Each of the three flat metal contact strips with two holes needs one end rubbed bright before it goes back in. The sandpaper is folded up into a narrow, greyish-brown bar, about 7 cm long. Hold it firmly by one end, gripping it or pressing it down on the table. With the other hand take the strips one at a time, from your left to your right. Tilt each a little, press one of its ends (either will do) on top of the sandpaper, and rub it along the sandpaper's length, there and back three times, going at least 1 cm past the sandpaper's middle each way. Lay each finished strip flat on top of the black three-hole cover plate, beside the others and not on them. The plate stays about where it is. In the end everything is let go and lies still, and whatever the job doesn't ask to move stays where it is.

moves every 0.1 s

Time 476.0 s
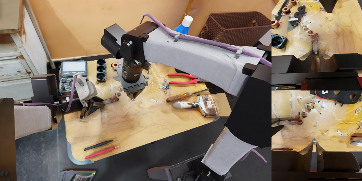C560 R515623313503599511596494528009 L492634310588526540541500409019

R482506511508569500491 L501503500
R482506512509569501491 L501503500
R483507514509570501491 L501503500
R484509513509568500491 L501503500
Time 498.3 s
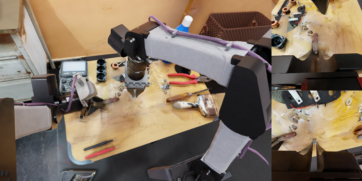C560 R518627317511599509599490494009 L492634310588526540541500409019

R467499506516574502491 L501503500
R470503508516568502491 L501503500
R473507509515562502491 L501503500
R482517507511544501491 L501503501
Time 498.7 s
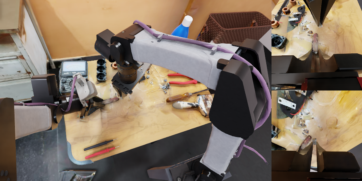C560 R508629316517598512577495437009 L492634310588526540541500409019

R488525506508528499491 L501503501
R494524505505515498491 L501503501
R500523501503509497491 L501503501
R503517501502505497491 L501503501
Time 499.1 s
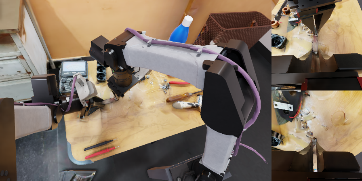C560 R505633317518598513567498425009 L492634310588526540541500409019

R504518500501504496491 L501503500
R504517500501504496491 L501503500
R504517500501504496491 L501503501
R504517500501503496491 L501503501
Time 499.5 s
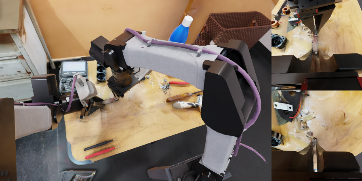C560 R505633317518598513566498425009 L492634310588526540541500409019

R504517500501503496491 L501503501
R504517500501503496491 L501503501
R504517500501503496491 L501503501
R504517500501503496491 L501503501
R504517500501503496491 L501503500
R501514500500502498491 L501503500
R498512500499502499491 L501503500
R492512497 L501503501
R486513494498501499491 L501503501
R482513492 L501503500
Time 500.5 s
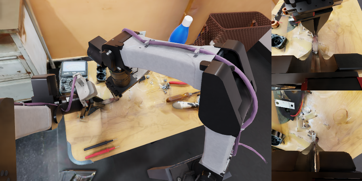C560 R503633317518597514566499425004 L492634310588526540541500409019

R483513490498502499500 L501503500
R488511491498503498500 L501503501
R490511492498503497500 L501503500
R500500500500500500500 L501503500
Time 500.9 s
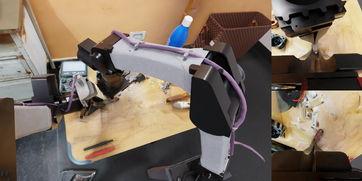C560 R496634315515598514567500425000 L492634310588526540541500409019

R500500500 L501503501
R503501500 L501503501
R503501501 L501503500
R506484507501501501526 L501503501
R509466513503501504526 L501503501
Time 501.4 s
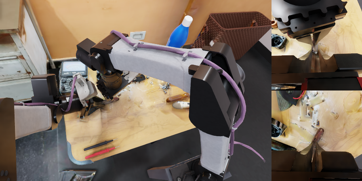C560 R496633315515598514567500426007 L492634310588526540541500409019

R518467519497502510518 L501503500
R524469526492504517500 L501503500
R530493529483507520500 L501503501
R530518524477506520500 L501503501
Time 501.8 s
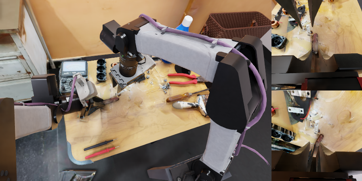C560 R505628324501600504560503420025 L492634310588526540541500409019

R514528506481502514500 L501503500
R498531490487499508500 L501503500
R493525484493497503500 L501503500
R497519490497498500500 L501503501
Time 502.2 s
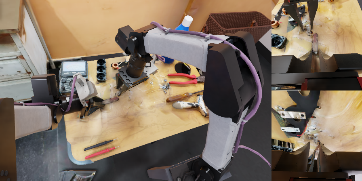C560 R507636325492599494558500419025 L492634310588526540541500409019

R502514495 L501503500
R503512497 L501503501
R503510497 L501503501
R503508497 L501503501
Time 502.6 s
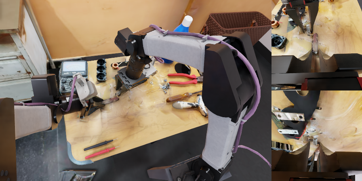C560 R506637325491599493559500419025 L492634310588526540541500409019

R503508497 L501503500
R503508497 L501503500
R503508497 L501503501
R503508497 L501503500
R503508497 L501503500
R503508497 L501503501
R503509497499500498474 L501503501
R503510497499500498474 L501503500
R504510497498500498490 L501503500
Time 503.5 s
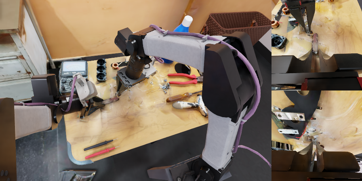C560 R506637325491599494559500419009 L492634310588526540541500409019

R504510497498500498491 L501503501
R501493500501500500491 L501503500
R498476504503500502491 L501503501
R498463501504499500491 L501503501
R496450500507499500491 L501503501
R491452493519495489491 L501503500
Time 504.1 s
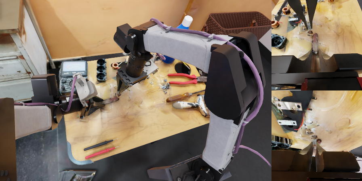C560 R506631322494600493561498420009 L492634310588526540541500409019

R490461486530493477491 L501503501
R494495488524495477491 L501503501
R502523499515500483491 L501503500
R511528511508505490491 L501503500
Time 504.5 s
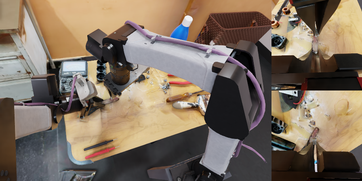C560 R501629315511599511569500427009 L492634310588526540541500409019

R515530509504505492491 L501503500
R512519506503504494491 L501503501
R509511506503504496491 L501503501
R509509506502504496491 L501503500
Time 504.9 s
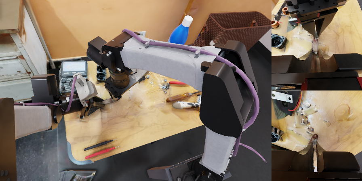C560 R502633315514598512568499427009 L492634310588526540541500409019

R509509507502504496491 L501503500
R509509506502503496491 L501503500
R509509506502503496491 L501503501
R509509506502503496491 L501503501
R509509506502503496491 L501503501
R509509506502503496491 L501503501
R509509506502503496491 L501503500
R508493510504503498491 L501503500
R507477515506503501491 L501503500
R509471516506503501491 L501503501
R510464519506503501491 L501503501
R506484513504502500491 L501503500
R502508506502501499491 L501503500
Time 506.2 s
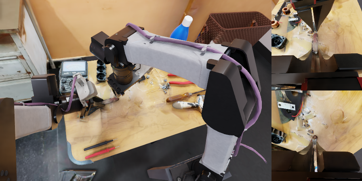C560 R504630318516598513566499425009 L492634310588526540541500409019

R501515500 L501503500
R502517496 L501503500
R503512498 L501503501
R502509499 L501503501
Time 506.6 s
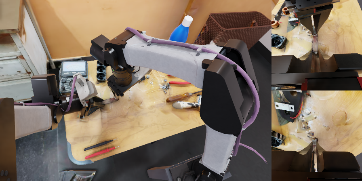C560 R504633318517598513566499425009 L492634310588526540541500409019

R502509499 L501503501
R502509499 L501503501
R502508499 L501503500
R502508499 L501503500
R502508499 L501503500
R502508499 L501503500
R502508499 L501503501
R502508499 L501503501
R500505496500501499491 L501503500
R498502493499501501491 L501503500
R492503491 L501503500
R486503487 L501503501
R482503486 L501503501
R478503485497500501491 L501503501
R479504488496501501491 L501503500
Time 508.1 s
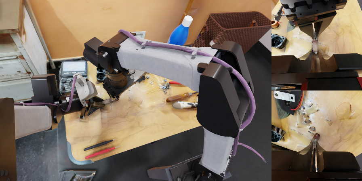C560 R500633316516598514566500425009 L492634310588526540541500409019

R481504490497501501491 L501503500
R481504489497501501491 L501503500
R481504487497501500491 L501503500
R498512492497501496491 L501503501
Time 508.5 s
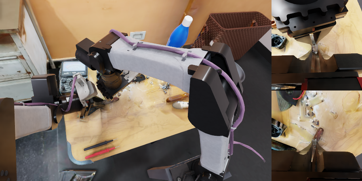C560 R496633315516598514566500425009 L492634310588526540541500409019

R515520498497501492491 L501503501
R516519499497501493491 L501503501
R516519498497501493491 L501503500
R516519496497501492491 L501503500
R516519496496501492491 L501503500
R515519496497501492491 L501503500
R514519497497501493491 L501503501
R515519497497501493491 L501503501
R515519497497501493491 L501503500
R516519496497501492491 L501503500
R513509501499501494491 L501503500
R510499505502501496491 L501503500
R514499509503501496491 L501503501
R520499511503501496491 L501503501
R523499512503501496491 L501503501
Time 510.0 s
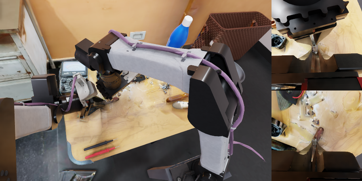C560 R496633315516598514566500425009 L492634310588526540541500409019

R527499513503501495491 L501503501
R527500513502500495491 L501503500
R526500512502500495491 L501503500
R527500512502500496491 L501503500
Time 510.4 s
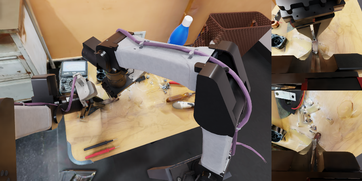C560 R500633316516598514565500424009 L492634310588526540541500409019

R527499511503500496491 L501503500
R528499511503500495491 L501503501
R527499511502499495491 L501503500
R518510500499499494491 L501503500
